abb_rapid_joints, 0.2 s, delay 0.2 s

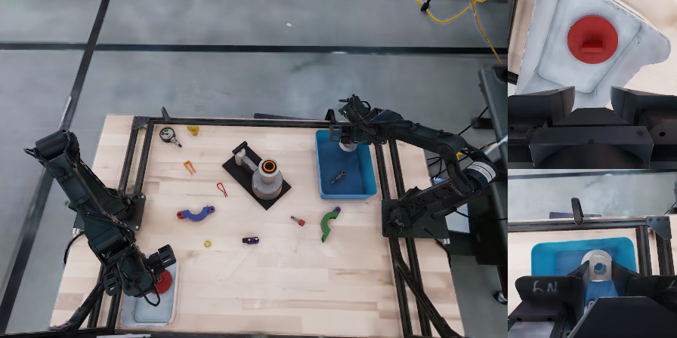R joints -50 83 51 -38 16 38, 267 -307 95, 42 -3 -91, -4 -100 1, 28. L joints -52 73 47 -46 3 6, -220 308 109, -29 -15 -94, 49 -87 -1, 38. Camera -297 23 1031, 42 1 -91, 3 -100 1
T_ROB_R: MoveAbsJ [-49.6,83.0,50.6,-38.4,16.4,38.0], vmax, fine, tool0;
T_ROB_R: g_MoveTo 28.0;
T_ROB_L: MoveAbsJ [-51.9,72.6,47.3,-45.7,2.8,6.5], vmax, fine, tool0;
T_ROB_L: g_MoveTo 38.1;

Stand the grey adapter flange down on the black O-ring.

T_ROB_R: MoveAbsJ [-39.2,85.8,66.5,-50.3,11.2,24.3], vmax, fine, tool0;
T_ROB_R: g_MoveTo 0.0;
T_ROB_L: g_MoveTo 37.9;
